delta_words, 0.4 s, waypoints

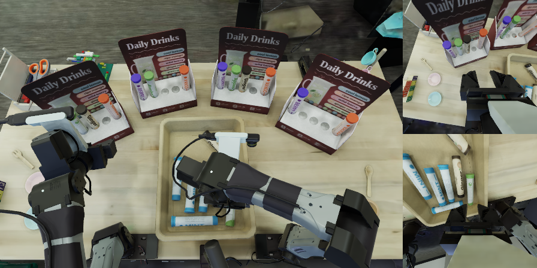R 72 743 123, 20 98 -1, 97 -20 -12, 35. L -317 659 281, -10 71 70, 99 0 14, 49. Camera 844, -1 90 43, 100 2 0

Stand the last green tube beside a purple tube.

R left 7 up 1 near 1 tipaway 1 tipleft 2 close 1 L open 1
